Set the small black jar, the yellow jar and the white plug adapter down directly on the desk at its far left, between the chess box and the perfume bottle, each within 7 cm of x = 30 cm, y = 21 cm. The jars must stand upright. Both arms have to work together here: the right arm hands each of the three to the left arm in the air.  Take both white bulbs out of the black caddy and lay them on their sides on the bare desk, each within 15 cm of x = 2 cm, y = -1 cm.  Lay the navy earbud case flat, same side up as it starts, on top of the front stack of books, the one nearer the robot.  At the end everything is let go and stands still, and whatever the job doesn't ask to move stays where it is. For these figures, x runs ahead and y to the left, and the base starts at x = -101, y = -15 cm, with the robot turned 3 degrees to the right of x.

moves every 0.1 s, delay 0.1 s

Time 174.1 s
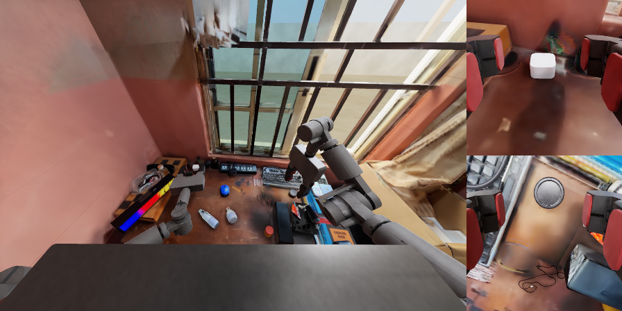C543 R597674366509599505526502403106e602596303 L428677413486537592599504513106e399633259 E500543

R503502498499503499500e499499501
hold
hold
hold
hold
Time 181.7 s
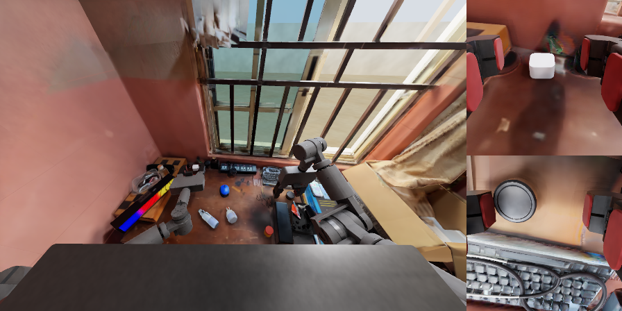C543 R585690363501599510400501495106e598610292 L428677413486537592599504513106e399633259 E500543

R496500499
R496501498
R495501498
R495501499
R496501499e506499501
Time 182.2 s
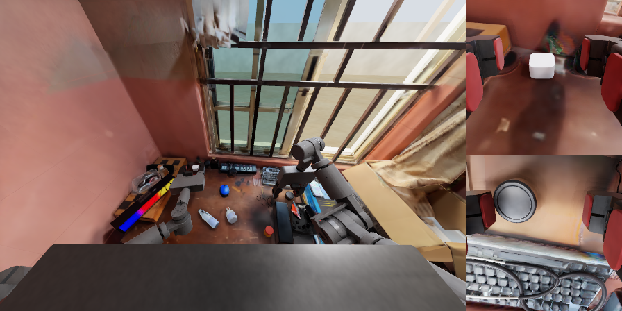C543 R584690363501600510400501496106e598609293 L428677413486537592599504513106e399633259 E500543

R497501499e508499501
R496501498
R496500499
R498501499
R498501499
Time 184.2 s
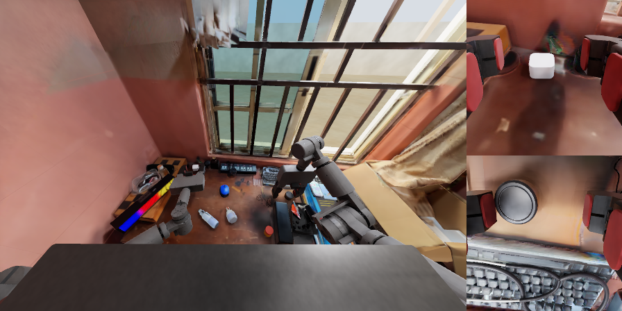C543 R584691363501600507400501500106e600608294 L428677412486537592599504513106e399633259 E500543

R504501498
R505501498499502500500e508496503
R504501498498503500500e508495504
R503501499499502500479
R500501500500500500479
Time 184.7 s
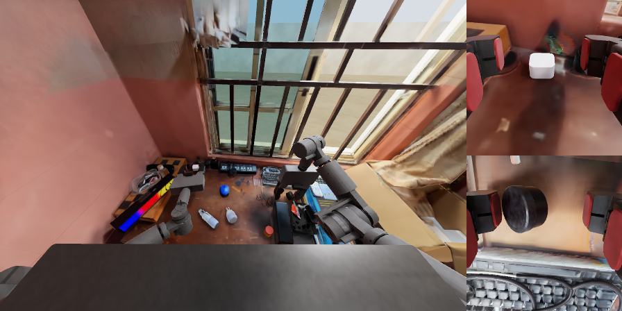C543 R587692360501600504400501504090e602606295 L428677412486537592599504513106e399633259 E500543

R500502500500500500493
R500502500500500500485
R500502500500500500482
R500502500500500500490
R500503500500500500494
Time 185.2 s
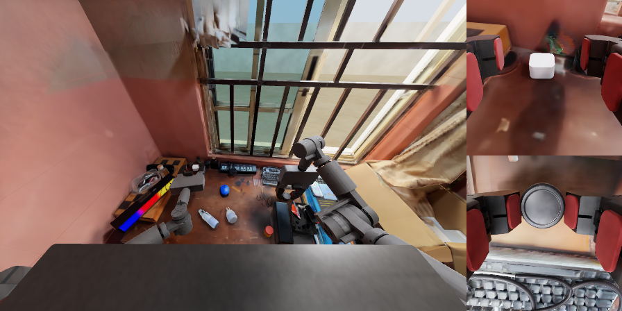C543 R587692361500600504400500504054e602606295 L428677412486537592599504513106e399633259 E500543

R500503500
R500504500
R500504501500500500486
R500503500
R500503500500500500496
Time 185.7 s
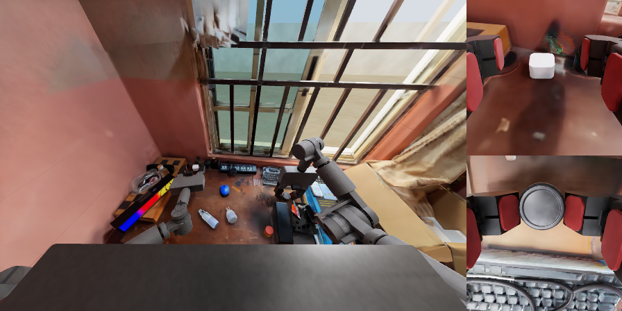C543 R587694361500600504400500505034e602607295 L428677412486537592599504513106e399633259 E500543

R500503500e505499500
R500503500500500500505e506499501
R500503500500500500496
R500504500
R500504500
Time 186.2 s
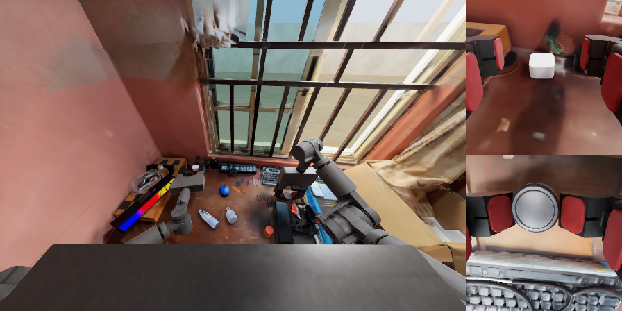C543 R586696361501600504400500504021e604607295 L428677412486537592599504513106e399633259 E500543

R501502500500500500492
R501501500500500500495
hold
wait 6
R500494500
R500489500
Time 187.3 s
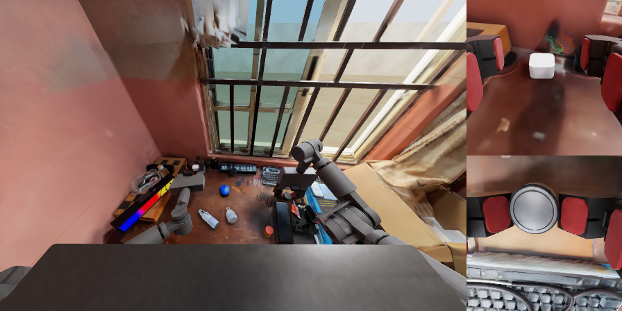C543 R586696361500600504400500505015e604607294 L428677412486537592599504513106e399633259 E500543

R500487500
R500487500
R500487500
R500487500
R500487500
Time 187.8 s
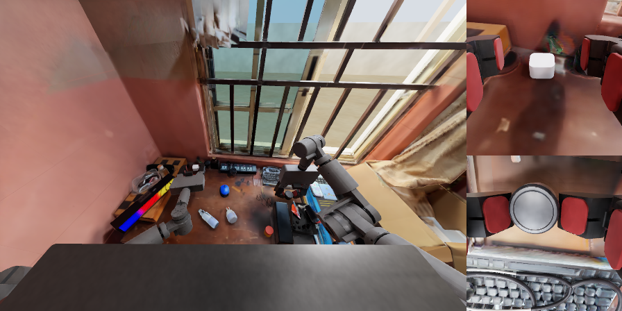C543 R587690361501600504400501504015e604605296 L428677412486537592599504513106e399633259 E500543

R500487500
R500487500
R500486500
R500492500
R500498500
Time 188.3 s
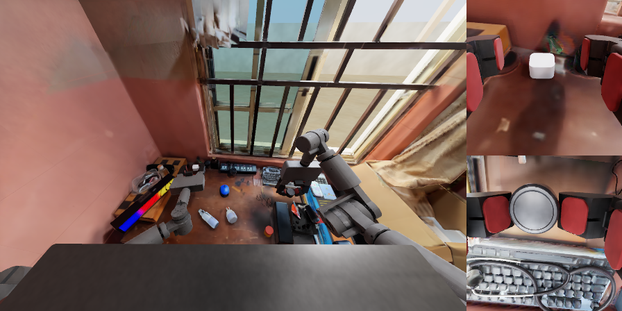C543 R587684361501600504400501504015e604603298 L428677412486537592599504513106e399633259 E500543

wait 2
Re500499500
R499500500500498500497e500499500
R498499501500495500497e500499500
R498498502501493500497e500499500
R497497504501491500497e500500500
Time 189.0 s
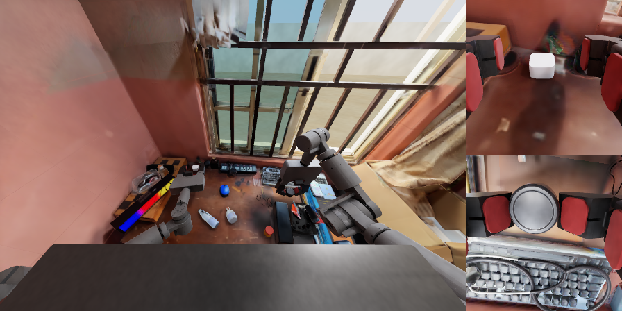C543 R586683361500600504400500500015e604602298 L428677412486537592599504513106e399633259 E500543

R497498504501489500497e500499500
R496498504502488500497e500500500
R495497504502486499497e500500500
R495496505502484499497e499499501
R494496506502482499497e500499500
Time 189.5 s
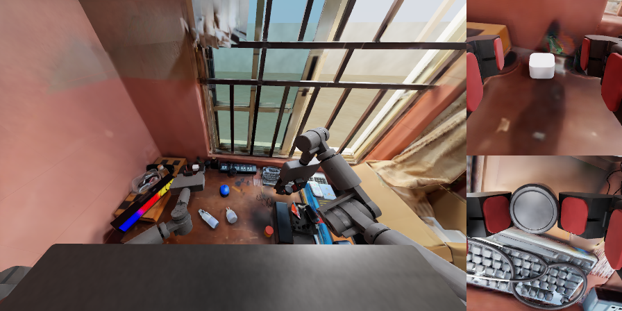C543 R584682363500600507403502478015e604602298 L428677412486537592599504513106e399633259 E500543

R493496506502480499497e500499500
R492495506503479499497e500500500
R492495506503478499497e500500500
R492495506503477498497e499499500
R490494507503476498497e499499500
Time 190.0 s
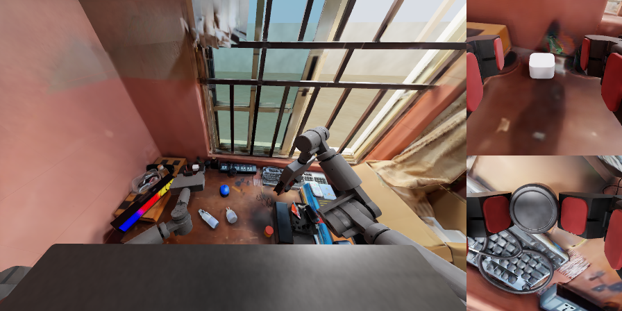C543 R581679367499599512418506443015e604602298 L428677412486537592599504513106e399633259 E500543

R490494507503475497497e499499501
R490494506504474497497e500500500
R489493506504473497497e500500500
R488494506504472497497e499499500
R488494506504472496497e499499500
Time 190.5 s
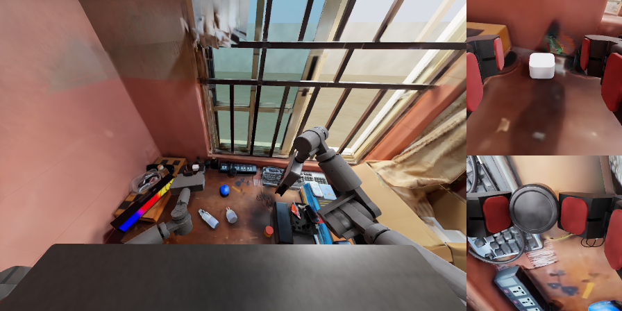C543 R575676370497598517455514412015e603602298 L428677412486537592599504513106e399633259 E500543

R487493506504472496497e499498501
R487493505504471495497e499499501
R487493505504471495497e499499500
R487493505505471495497e500499500
R487493504505471495497e500500500
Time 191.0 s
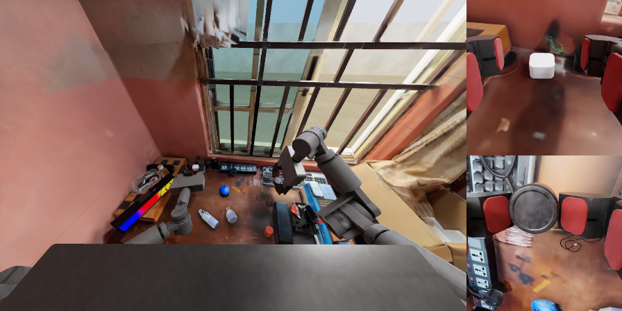C543 R569673373495597522507523403015e603602298 L428677412486537592599504513106e399633259 E500543

R486493503504471494497e499499500
R486493503505471494497e499499501
R486494502505471494497e500501499
R487494502505472493497e499499500
R487494502505472493497e499499500
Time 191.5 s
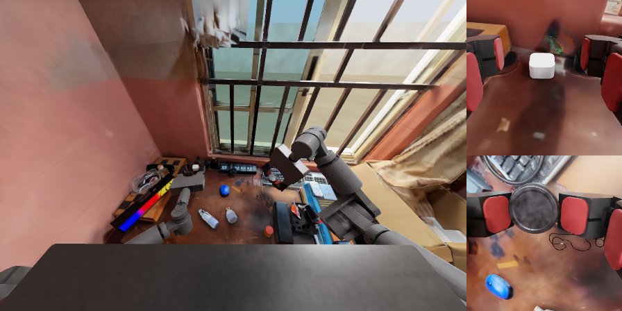C543 R562668375493596528558527423015e603602298 L428677412486537592599504513106e399633259 E500543

R486493502505472494497e499499500
R486493501505473494497e499499500
R487494501505474493497e499499500
R487495500505475493497e499499501
R487495500505476494497e500499500
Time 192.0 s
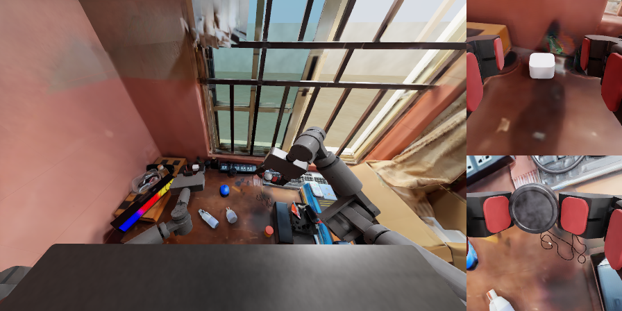C543 R555665376490594532591522464015e602602298 L428677412486537592599504513106e399633259 E500543

R488495500504477494497e499500500
R489495500504478494497e499499500
R489495499505479494497e500500500
R489496499505481494497e500500499
R490496499504482495497e500500500
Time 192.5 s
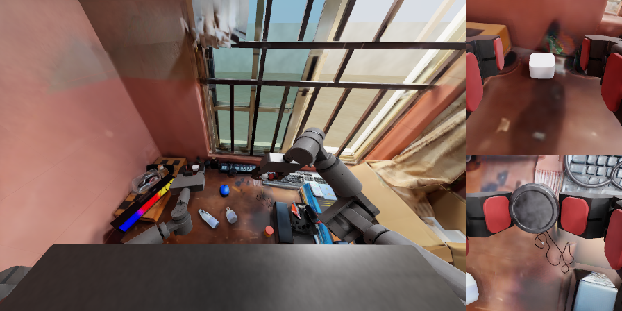C543 R548662376487593535599512505015e602602298 L428677412486537592599504513106e399633259 E500543

R491496498503484496497e500500500
R492497499503486496497e500500500
R493497499503487496497e500500500
R493498499503488496497e500500500
R495498499503491497497e500500499
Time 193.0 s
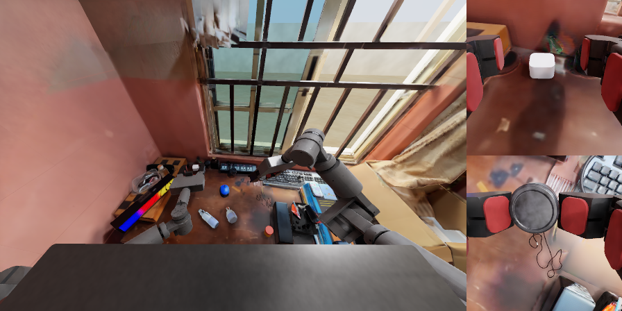C543 R544661375484592536595503532015e602601298 L428677412486537592599504513106e399633259 E500543

R496498499502493498497e500501499
R497499499501494498497e500500500
R498500499501497499497e500500500
Re500500500
hold
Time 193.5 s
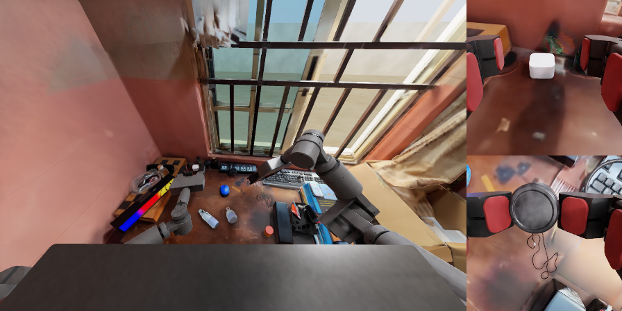C543 R542660375483591538591499542016e602602298 L428677412486537592599504513106e399633259 E500543

hold
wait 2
L502501500499500501500e501500501
L507500500499503502500e499500501
L514500499498506502500e493500499
L522500498498510504500e490500500
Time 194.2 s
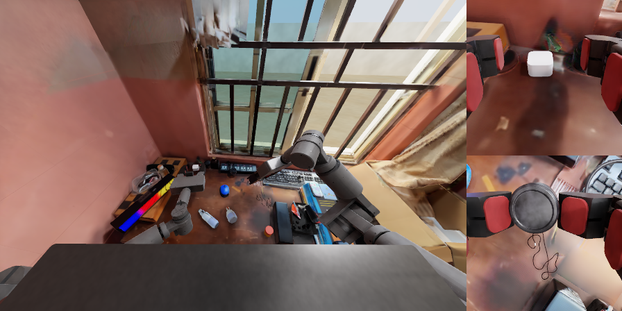C543 R542660375483591538591499542016e602602298 L430678412488538592599506511106e398633260 E500543

L529499497498513505500e487499500
L535499495497515506500e486499501
L542498491498518507500e484498501
L548495486499520507500e481498500
L552491482500522507500e481497501
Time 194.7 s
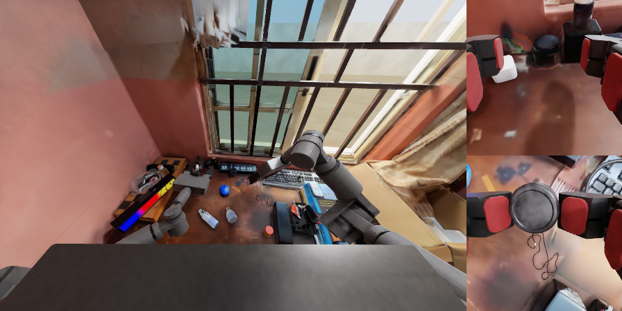C543 R542660375483591538591499542016e602602298 L448676409509541591597517482106e390633260 E500543

L556491476500523507500e480496501
L558488469502524507500e480496501
L560485463503525506500e479495500
L557482459504525506500e479494501
L554481455505524505500e480494501
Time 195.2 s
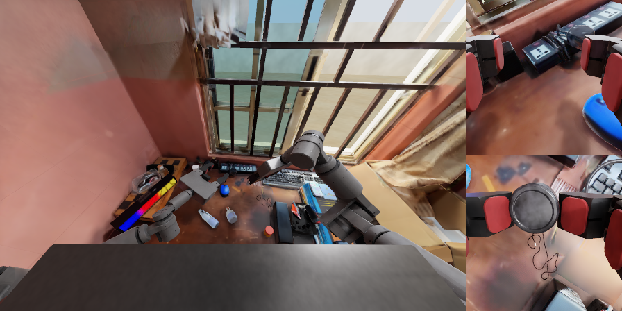C543 R542660375483591538591499542016e602602298 L479669394542542581577531444106e380631260 E500543

L551479451506523503500e480494500
L545477450506521502500e481494500
L539476453507519502500e484494500
L533477457506517501500e486494500
L527480460505514500500e487495500
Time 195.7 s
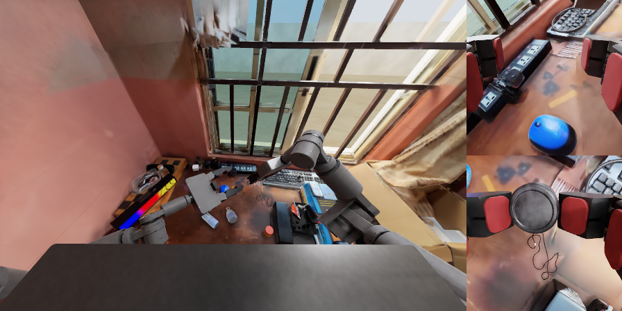C543 R542660375483591538591499542016e602602298 L503657368569536563548542423106e370628260 E500543

L520483467504511499500e489495500
L513488477503508499500e492497500
L508493486502504500500e496498500
L503497495e499499500
hold
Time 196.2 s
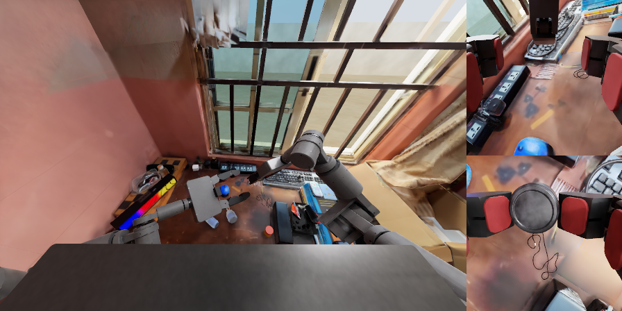C543 R542660375483591538591499542016e602602298 L512650355578532553536547419106e366626261 E500543

hold
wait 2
L505500503
L511501505
L508499504
L508500503
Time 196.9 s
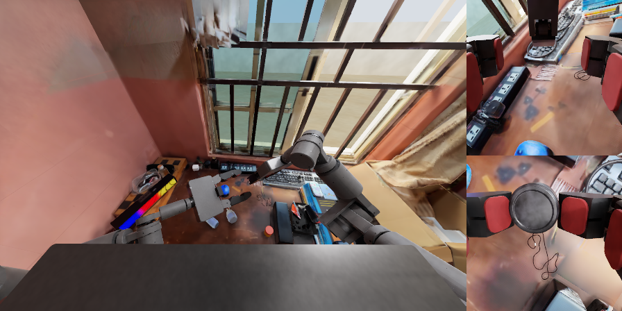C543 R542660375483591538591499542016e602602298 L514651356578532554536547419106e369626262 E500543

L511501505
L508499504
L508499504e512506497
L511501505e517507497
L508500503
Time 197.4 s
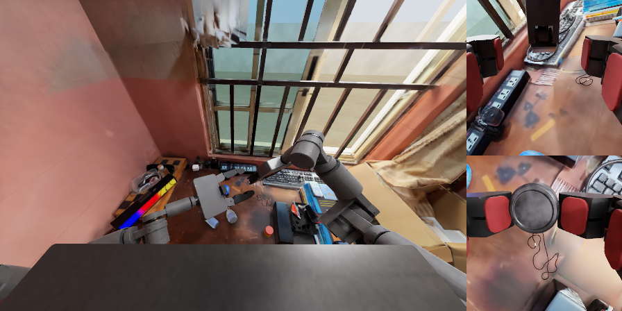C543 R542660375483591538591499542016e602602298 L519650359578532554536548420106e374628263 E500543

L508501503
L511501505
L508500503
L508499504e513505497
L511500505e518505497
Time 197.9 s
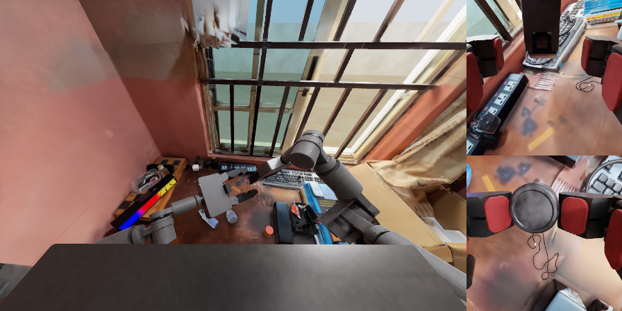C543 R542660375483591538591499542016e602602298 L523651361578532554536547420106e379629264 E500543

L508500504
L508501504
L511501505
L507500503
L507501504e513504496
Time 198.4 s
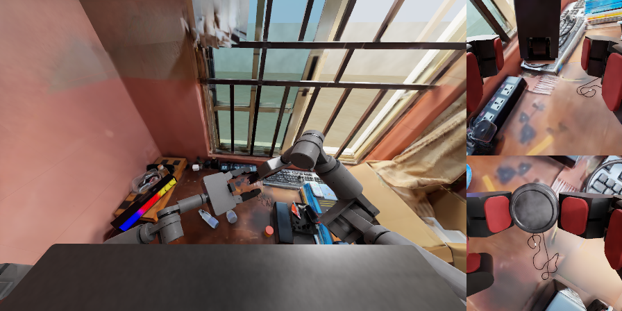C543 R542660375483591538591499542016e602602298 L528652363578532554536547419106e386631264 E500543

L510503507e518504496
L508502504
L507502504
L510503506
L507502504
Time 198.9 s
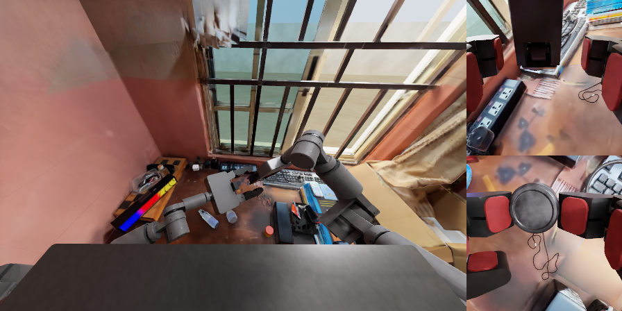C543 R542660375483591538591499542016e602602298 L532654365578532554536547419106e392632264 E500543

L507501504e512502497
L509503506e515502497
L508502504
L506501504
L507502504
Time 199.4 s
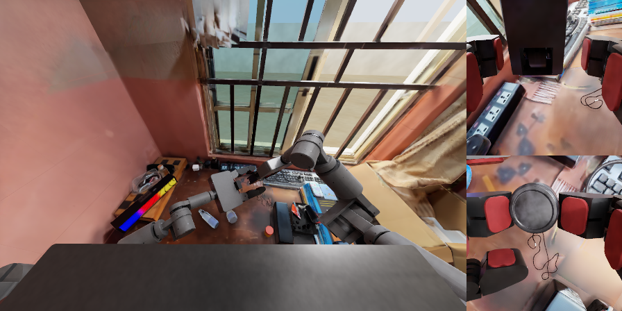C543 R542660375483591538591499542016e602602298 L536655368578532553536547419106e397632264 E500543

L507502505
L505501504
L505501503e509501497
L505501503e510501497
L506501502
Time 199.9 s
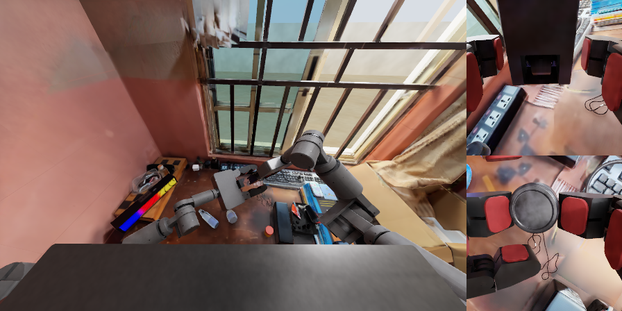C543 R542660375483591538591499542016e602602298 L538656370578532554536547420106e401632265 E500543

L503501501
L502500501500501500479
L502500502500501500479
L501500502500500500489e505501497
L502500501500500500488e506502495
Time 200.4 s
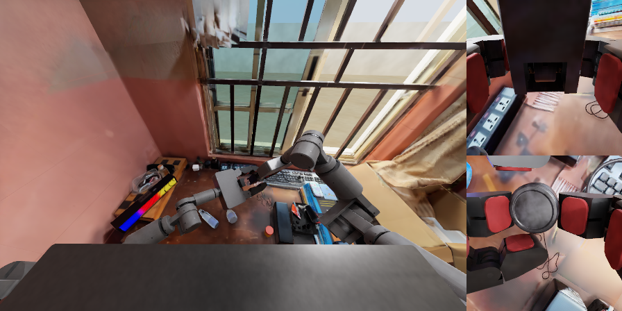C543 R542661374483591537591499542016e602602298 L540656371578532553535547419080e402631266 E500543

L502500500500500500491
L502500501500500500491
L502501501500500500496
L503501502
L503501502500500500496
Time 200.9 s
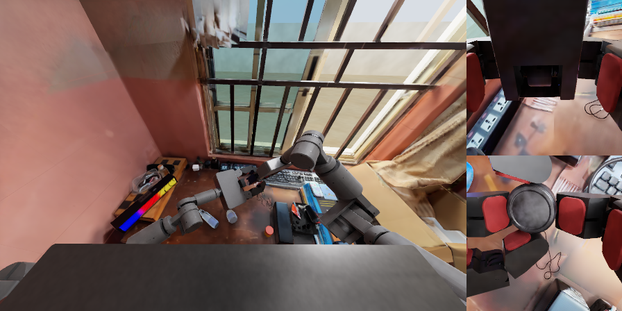C543 R541661374483591537591500542017e602602298 L541657371578532553535547419044e404631265 E500543

L503500502500500499491
L503500501
L503500501500500500493
L503500502
L503500502
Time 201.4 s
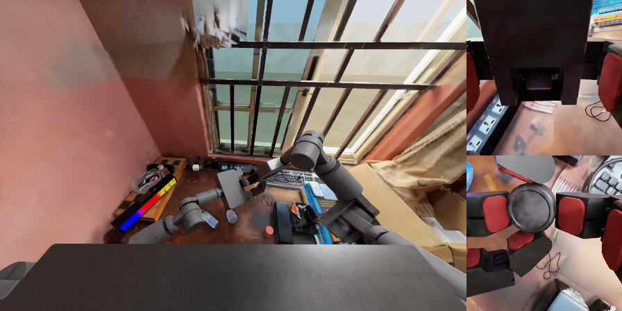C543 R542661374483591537591500542018e602602298 L542658372578532553535547419036e406631265 E500543

L503501502500500500488
L503500502500500500489
L503500502500500500490
L502501501
hold
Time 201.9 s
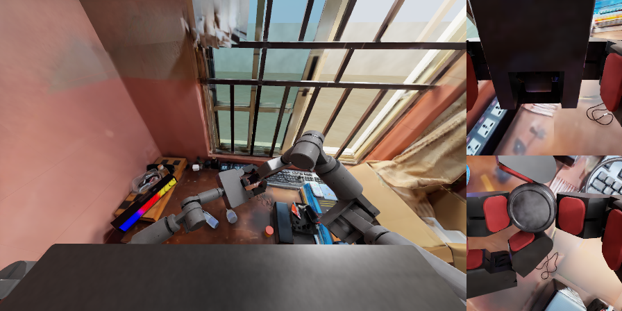C543 R543661374484591538591499541018e602602298 L544658373578532553535547419032e407631266 E500543

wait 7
L500500500500500500480
R501497499499500500521
R501494498500500500521
R501492497500499500536
R502492496500500500516
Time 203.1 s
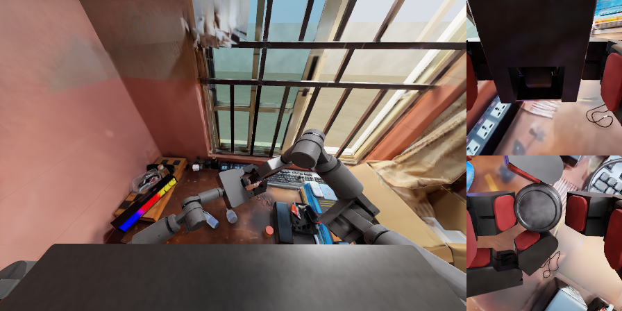C543 R542659373483591537591500542040e602601298 L544658373579532553536547419031e407631266 E500543

R503492497500500500529
R502493498500500500515e505494504
R502496498500500500521e505494504
R502498499500500500526
R502493498500501500534
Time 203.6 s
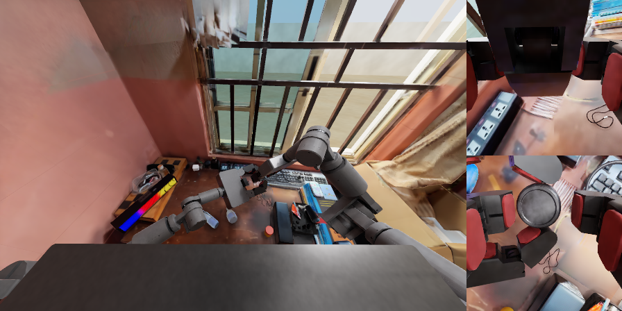C543 R542656372482591537590501543070e603599300 L544658373579532553536547419030e407631266 E500543

R502489495500500500540
R504488495500500499509
R503487495
R502487495500500500505
R503488495
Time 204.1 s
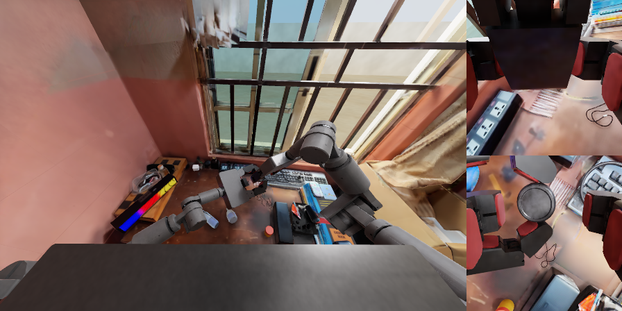C543 R544650370484591537590499543106e603597301 L544658373579532553535547419030e407631266 E500543

R503493497
R501498499
hold
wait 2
L499501501e500500499
L495504502499498500490e499501498
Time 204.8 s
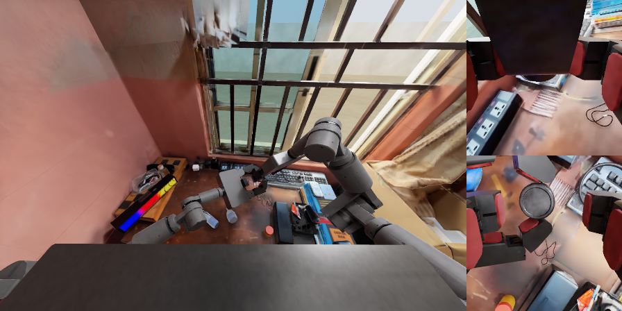C543 R545648369483591537590499543106e603596302 L544658373578532553535547419030e407631266 E500543

L491508505498497500490e498501498
L486512507497496501490e497501498
L482514508496494501490e497502497
L477518510496492502490e496502495
L474518512496492502490e495502495
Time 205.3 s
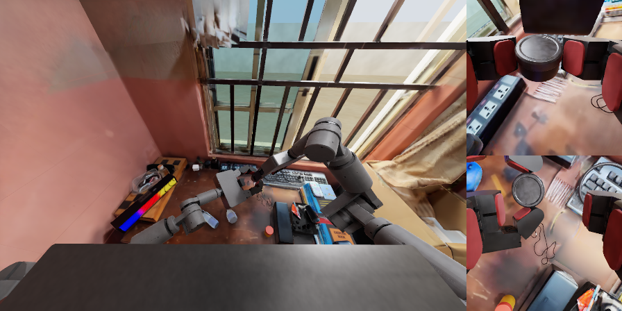C543 R545648369483591537591499542106e603596302 L537664377574536558542543420030e406631265 E500543

L471519514496491501490e494502495
L468518515496489500490e493502494
L466516515497489500490e493503493
L465514515497488500490e493502493
L463512514498488499490e493502493
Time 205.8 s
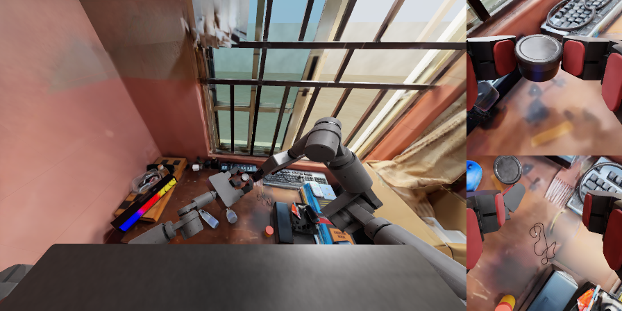C543 R545648369483591537591499542106e603596302 L521673385561541567556537426030e403632262 E500543

L464507514499488498490e492502493
L464504513499488498490e493502493
L466501512500489497490e494502493
L468498511501489496490e493502493
L471495509502490496490e493502494
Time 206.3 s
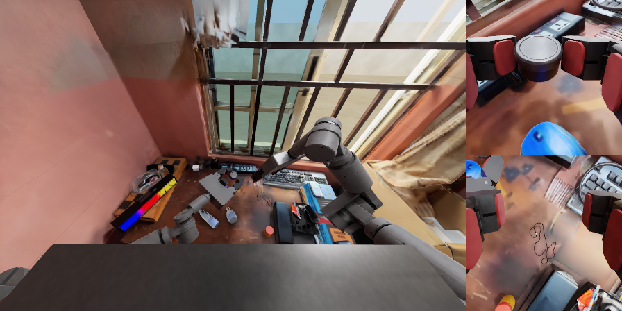C543 R545648369483591537591499542106e603596302 L502675392547540579573533440030e399634258 E500543

L474493508503491496490e494501494
L478491506503492496490e495501494
L481490505503493496490e495501495
L484491503503494496490e495501495
L487491502502496496490e496501496
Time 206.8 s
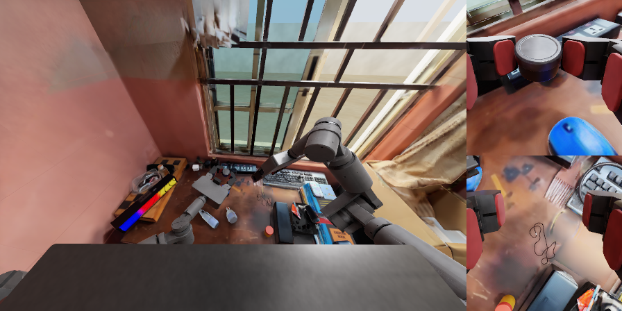C543 R545648369483591537591499542106e603596302 L490671396537532587584528454030e396634255 E500543

L491492501502497497490e496500496
L494494501502498498490e498500498
L496497501e499500499
Le499500500
hold
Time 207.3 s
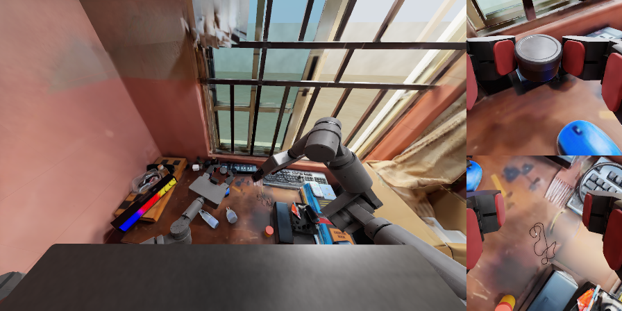C543 R545648369483591537591499542106e603596302 L486668396535528589587527458030e395635254 E500543

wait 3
L486504509499495498490e505500501
L452515531496484495490e514498508
L414526549494472492490e524496516
L389530550494464490490e530493521
L393531532495463488490e532491522
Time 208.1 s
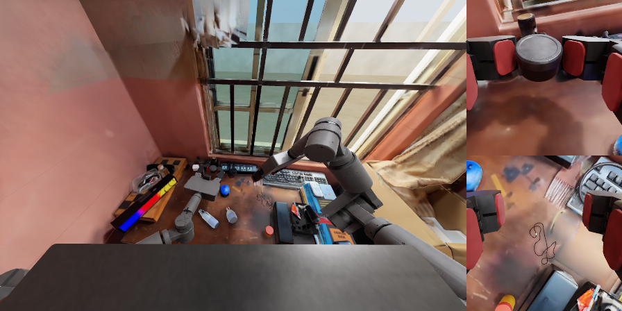C543 R545648369483591537591499542106e603596302 L460677410510533594597516484029e400634257 E500543

L412526514496469490490e527491518
L446514504498481494490e518493511
L480505501500493497490e507497505
L497501500
hold
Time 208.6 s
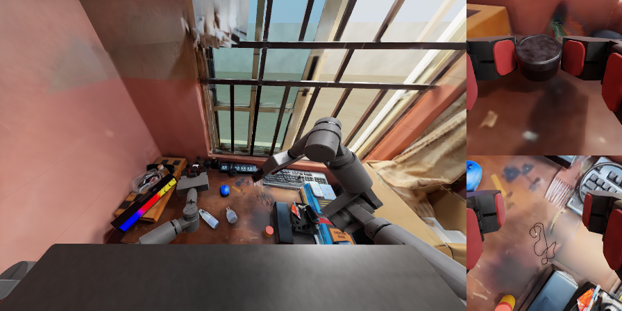C543 R545648369483591537591499542106e603596302 L428686416479538590598504521029e410631264 E500543

hold
hold
L502504499499499500490
L504509498499498499490
L504511498499498498490
L503511500499498498490e500495513
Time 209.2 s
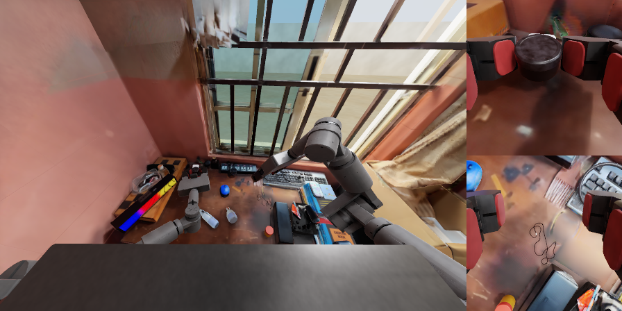C543 R545648369483591537591499542106e603596302 L430689416478539589597503522029e412630265 E500543

L501507505e496493518
L497504509
L496503510
L497502511
L498501510
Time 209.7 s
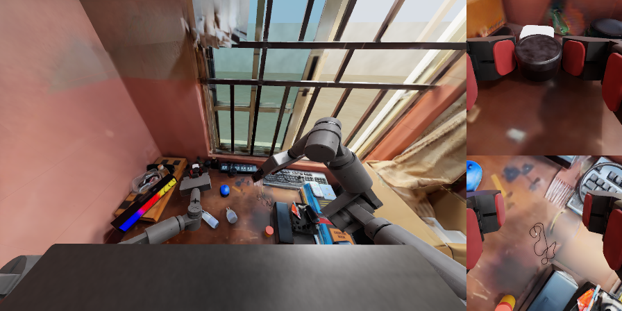C543 R545648369483591537591499542106e603596302 L430692419477540589597502524029e412627272 E500543

L499500508e497493514
L499499502500500500516e494496509
L499497497500500500516
L499497493500499500533
L501497490499500500521
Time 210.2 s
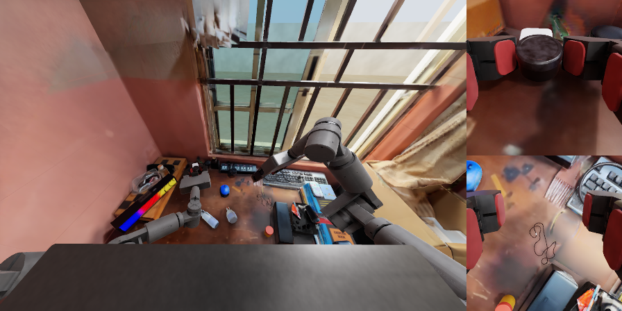C543 R545648369483591537591499542106e603596302 L429691421477539589597502524044e410626275 E500543

L501496490500500500519
L500497490500500500529e491503497
L501497491500500500520e490502499
L500497492500500500527
L501494492
